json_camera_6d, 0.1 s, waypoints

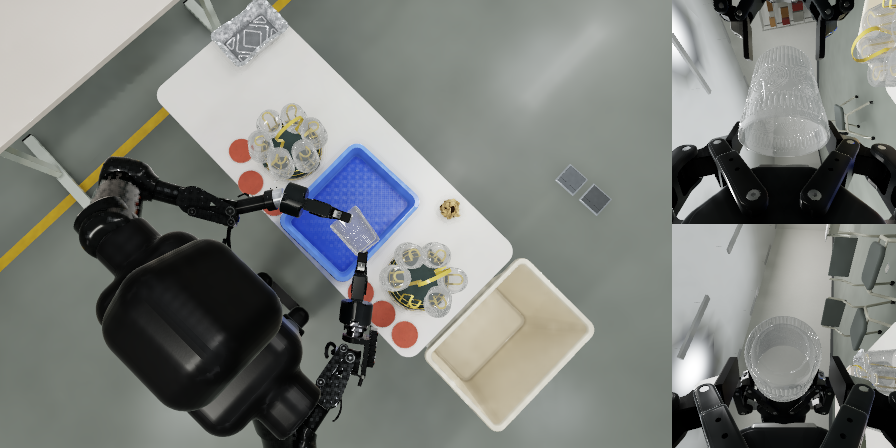R 64 67 1016, 12 -99 -1, 7 0 100, 78. L 33 -12 1017, 94 32 -7, 8 -1 100, 80. Camera 1388, 0 -13 -99
{"right": {"position": [0.064, 0.067, 1.016], "rotation": [0.990, 0.121, -0.074, 0.075, 0.004, 0.997], "gripper": 0.078}, "left": {"position": [0.033, -0.012, 1.017], "rotation": [-0.320, 0.947, 0.031, 0.079, -0.006, 0.997], "gripper": 0.080}}

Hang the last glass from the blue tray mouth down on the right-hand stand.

{"right": {"position": [0.063, 0.067, 1.016], "rotation": [0.989, 0.120, -0.080, 0.080, 0.005, 0.997], "gripper": 0.078}, "left": {"position": [0.032, 0.002, 1.018], "rotation": [-0.324, 0.946, 0.034, 0.073, -0.011, 0.997], "gripper": 0.060}}
